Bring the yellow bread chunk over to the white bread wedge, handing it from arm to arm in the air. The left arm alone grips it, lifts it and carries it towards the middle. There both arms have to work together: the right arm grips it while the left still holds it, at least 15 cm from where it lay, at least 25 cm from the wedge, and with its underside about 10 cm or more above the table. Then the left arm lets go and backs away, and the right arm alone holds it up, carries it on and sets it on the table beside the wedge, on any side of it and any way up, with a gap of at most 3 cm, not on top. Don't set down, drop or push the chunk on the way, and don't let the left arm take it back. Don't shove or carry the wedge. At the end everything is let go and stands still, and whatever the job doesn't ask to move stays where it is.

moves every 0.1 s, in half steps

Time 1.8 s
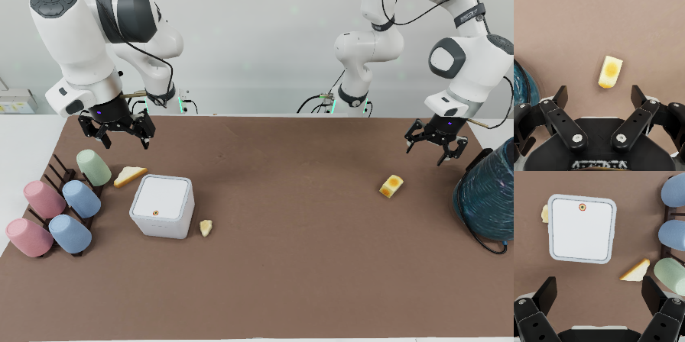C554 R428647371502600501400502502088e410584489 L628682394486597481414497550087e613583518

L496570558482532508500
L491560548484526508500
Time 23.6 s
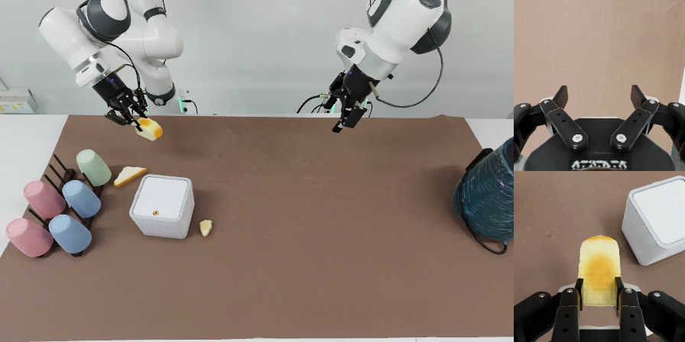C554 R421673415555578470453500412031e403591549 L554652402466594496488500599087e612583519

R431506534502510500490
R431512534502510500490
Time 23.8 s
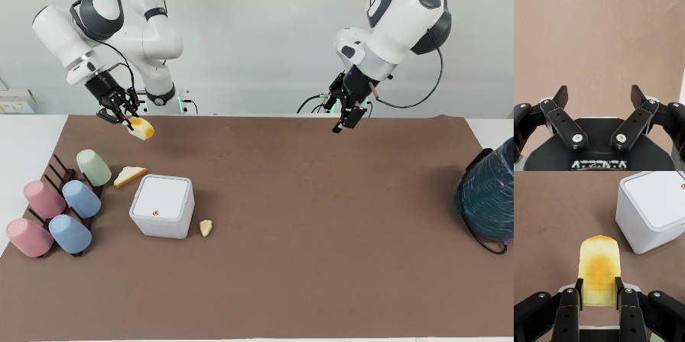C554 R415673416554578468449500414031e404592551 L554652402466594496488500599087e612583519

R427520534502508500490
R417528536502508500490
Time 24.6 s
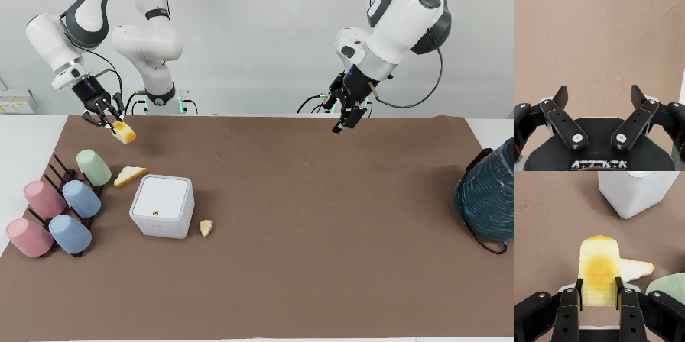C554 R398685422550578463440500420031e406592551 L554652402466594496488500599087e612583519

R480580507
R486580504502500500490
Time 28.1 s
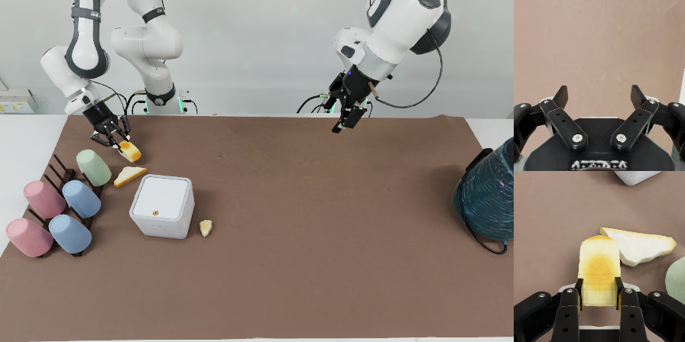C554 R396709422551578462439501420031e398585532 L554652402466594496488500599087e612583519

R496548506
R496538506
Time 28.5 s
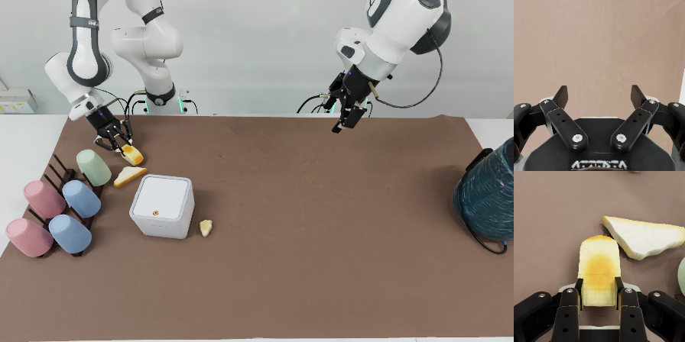C554 R396714423551578464440502420031e396584527 L554652402466594496488500599087e612583519

R494508498
R494504498
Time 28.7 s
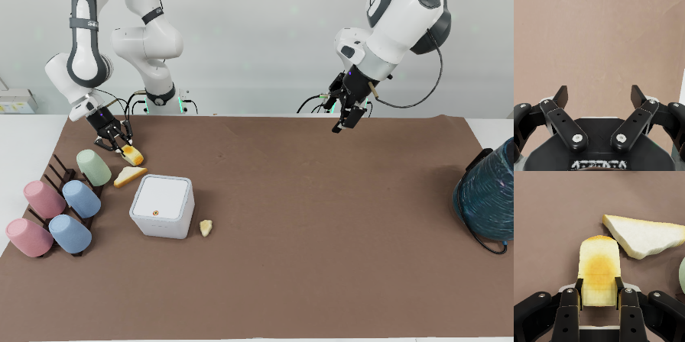C554 R396714423550578464440502420031e396583526 L554652402466594496488500599087e612583519

R496504498
R496504500
R496504500
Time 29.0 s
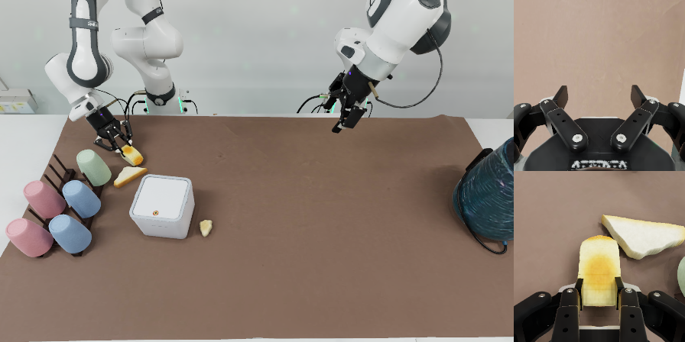C554 R395714423550578463440501420031e396583526 L554652402466594496488500599087e612583519

R496504500500500502537
R498504502500500502537
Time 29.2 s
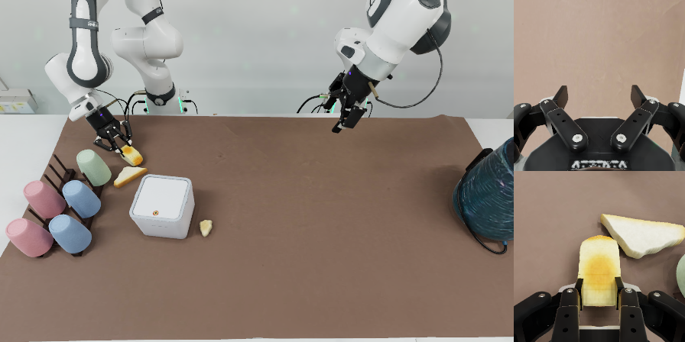C554 R395714423550579463440501420035e396583526 L554652402466594496488500599087e612583519

R500504502500500502537
R500502502500500500529
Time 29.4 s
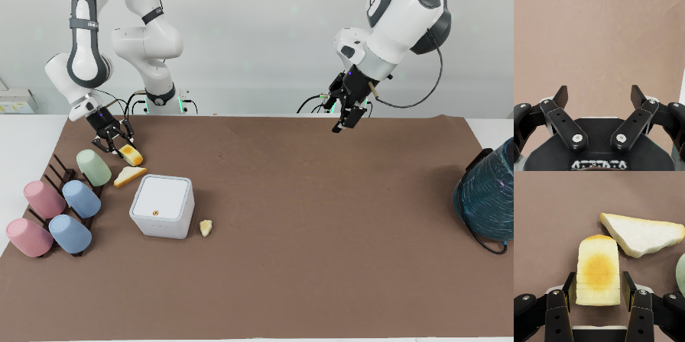C554 R395715423549579463440501420057e396583526 L554652402466594496488500599087e612583519

R502502502500500500518
R502502502500500500506
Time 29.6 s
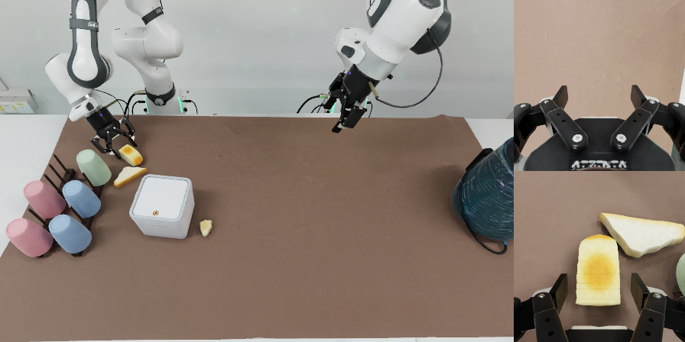C554 R395715423549579463440501420068e396583526 L554652402466594496488500599087e612583519

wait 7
R496488504
R492474508
R486446512
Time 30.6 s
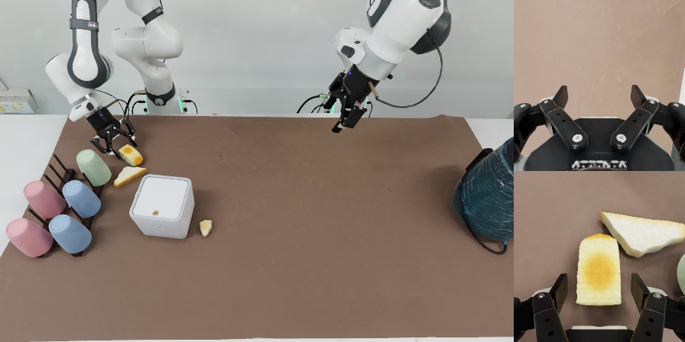C554 R395715423549579464440501420068e396583526 L554652402466594496488500599087e612583519

R480418517e552520593
R480376517e573534626
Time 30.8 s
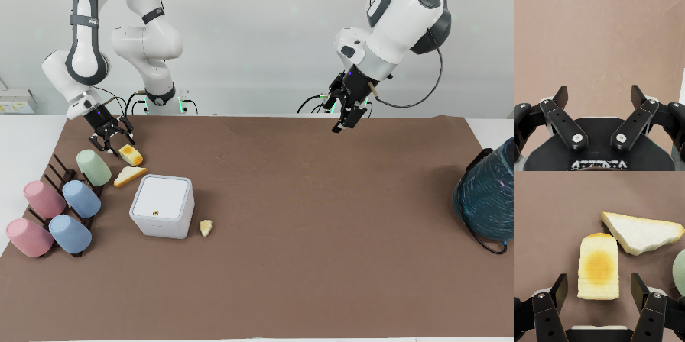C554 R393711424550579465441501419068e399584530 L554652402466594496488500599087e612583519

R477348519
R482350518498504500520
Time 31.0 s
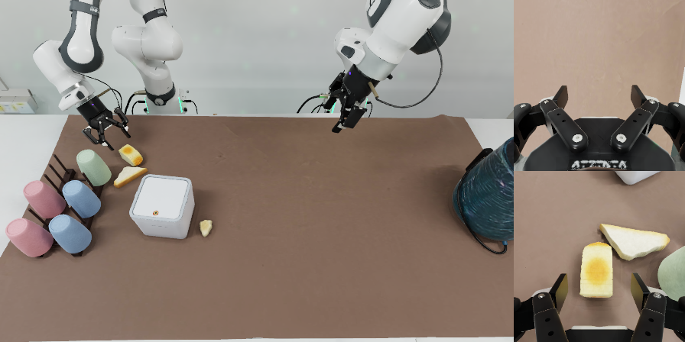C554 R392701424551578464441501419068e403586537 L554652402466594496488500599087e612583519

R487366520498504502520
R493404520502504502519
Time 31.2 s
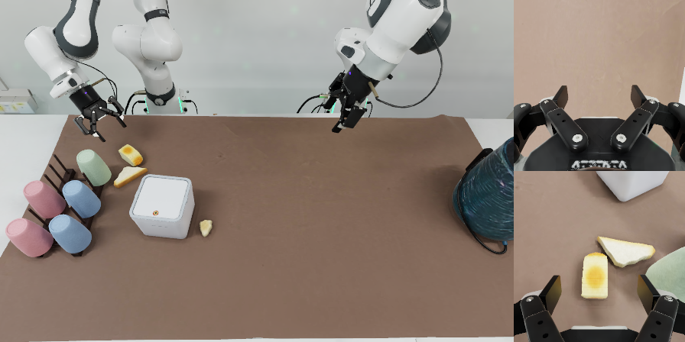C554 R391692424551577462441499420084e407589544 L554652402466594496488500599087e612583519

R495436520504504504508
R493464520508504504500
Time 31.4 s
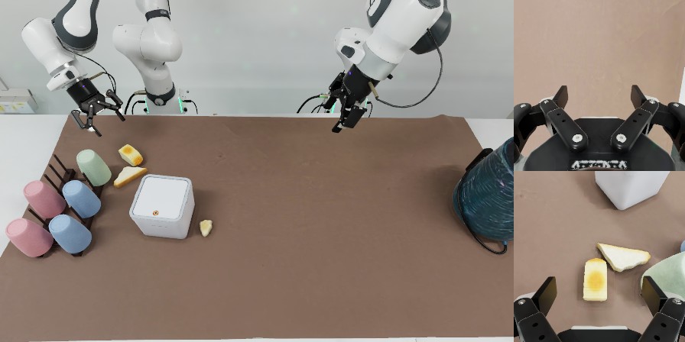C554 R392687424551576460440498420088e409590548 L554652402466594496488500599087e612583519

R491482520508502504500
R492490518510502504500
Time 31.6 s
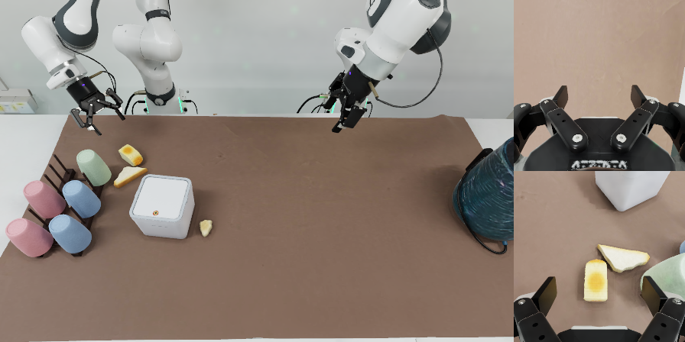C554 R392687424551576460440498420088e409591549 L554652402466594496488500599087e612583519

R490490518510502504500
R490490518510502504500
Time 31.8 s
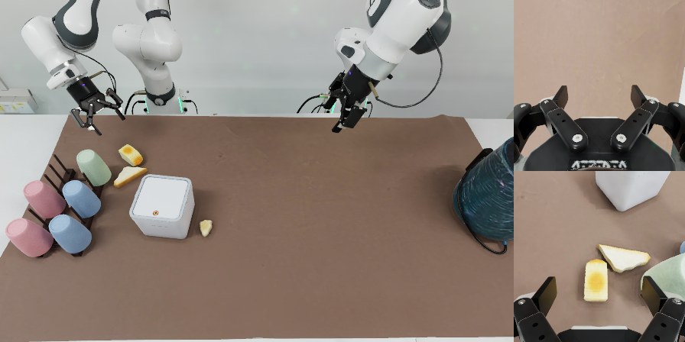C554 R392687424551577461440499420088e409591549 L554652402466594496488500599087e612583519

R490490518508504502500
R490490514506504502500
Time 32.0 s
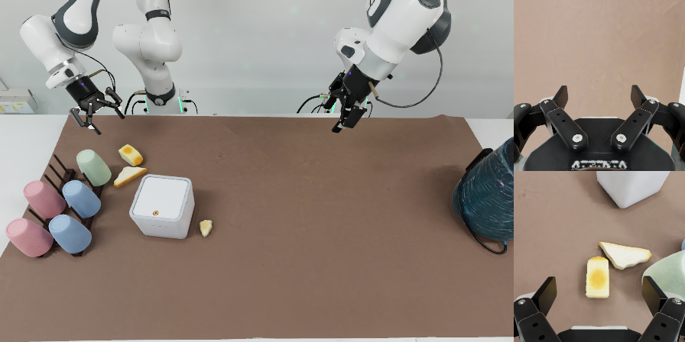C554 R391686425550578463440500420088e410591549 L554652402466594496488500599087e612583519

R494492512
R500494508
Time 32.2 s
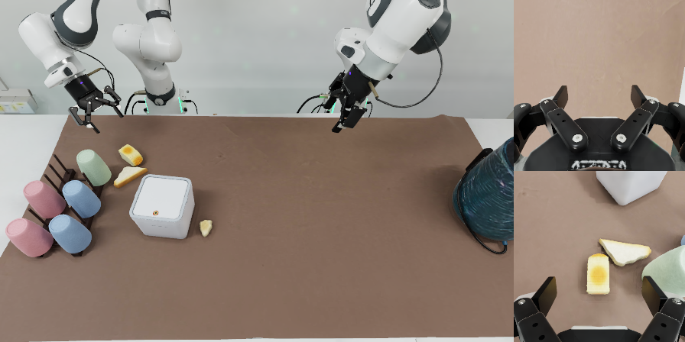C554 R390686426549579463439501420088e411591549 L554652402466594496488500599087e612583519

R502496504
hold
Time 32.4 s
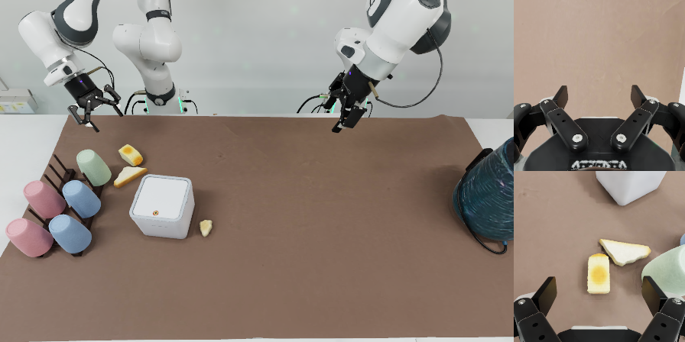C554 R390685426549579463439500421088e411592550 L554652402466594496488500599087e612583519

R504504500
R504506500
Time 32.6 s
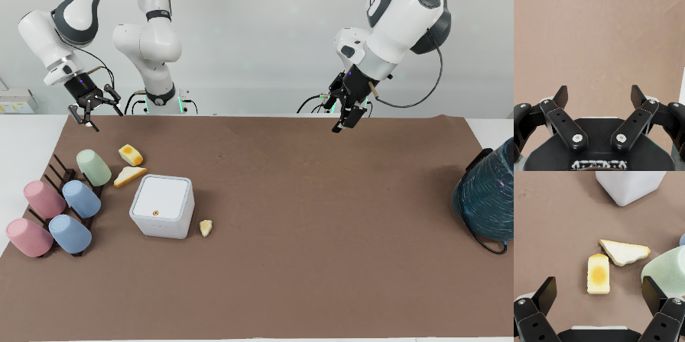C554 R390685426549579463439500421088e411592550 L554652402466594496488500599087e612583519

R504506500
R502506500
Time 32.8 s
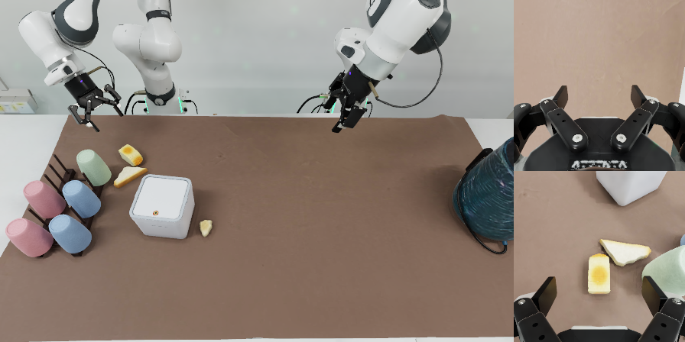C554 R391685426549579463439501421088e411592550 L554652402466594496488500599087e612583519

R502504500
hold
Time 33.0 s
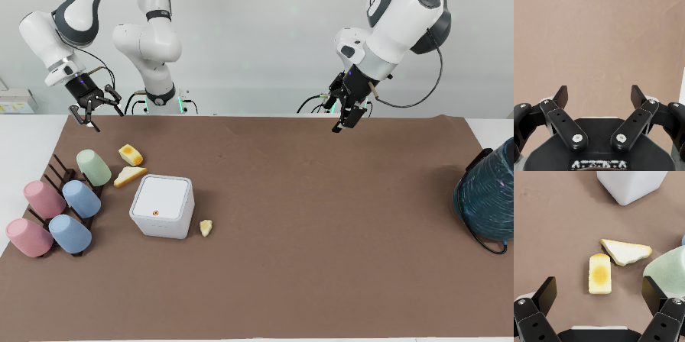C554 R391685427549579463439501421088e411592550 L554652402466594496488500599087e612583519

hold
hold
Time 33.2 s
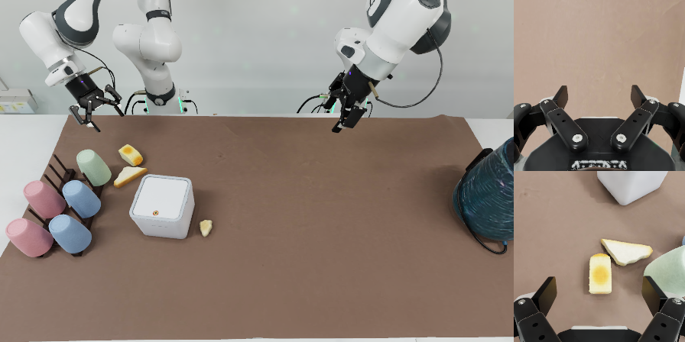C554 R391685427549579463439501421088e411592550 L554652402466594496488500599087e612583519

hold
hold
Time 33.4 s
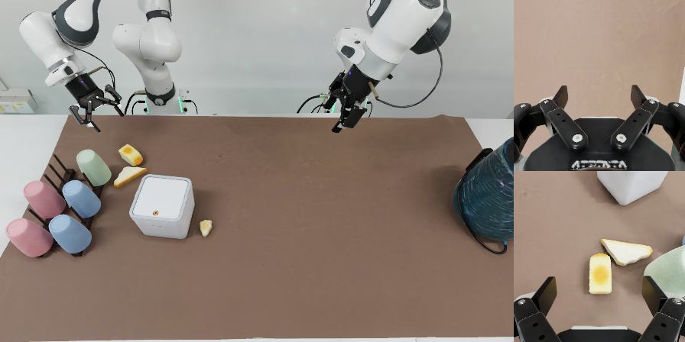C554 R391685427549579463439501421088e411592550 L554652402466594496488500599087e612583519

hold
hold
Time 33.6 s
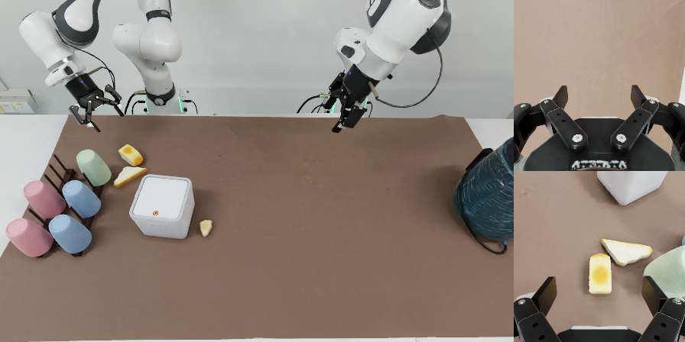C554 R391685427549579463439501421088e411592550 L554652402466594496488500599087e612583519

hold
hold
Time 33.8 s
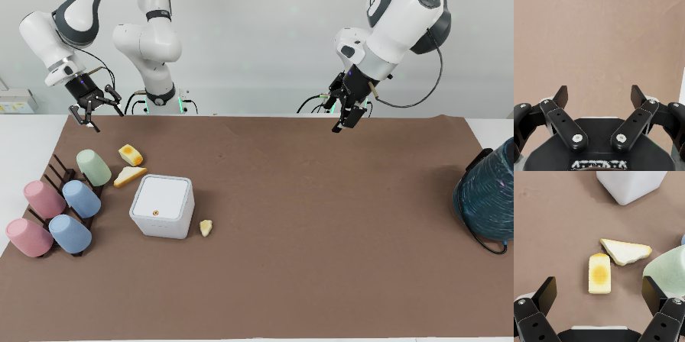C554 R391685426549579463439501421088e411592550 L554652402466594496488500599087e612583519

hold
hold
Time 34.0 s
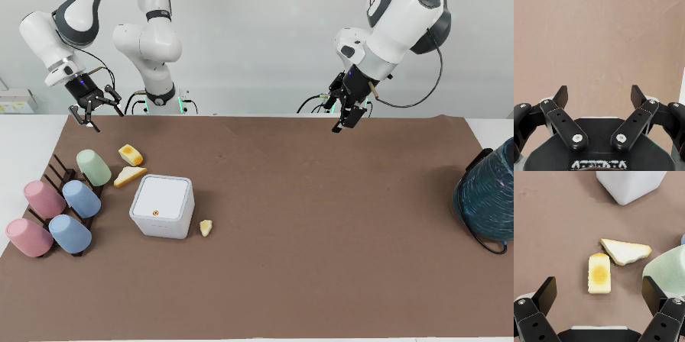C554 R391685426549579463439501421088e411592550 L554652402466594496488500599087e612583519

hold
hold
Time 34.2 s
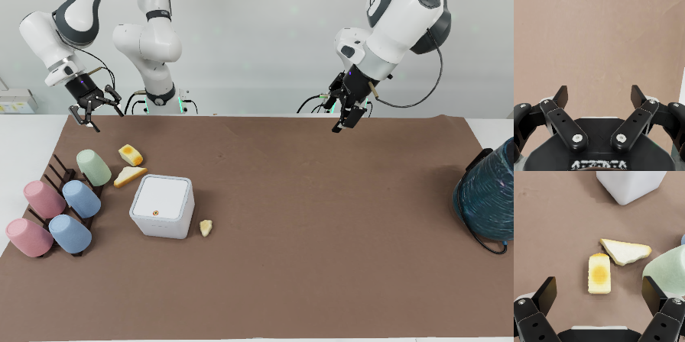C554 R391685426549579463439501421088e411592550 L554652402466594496488500599087e612583519

done
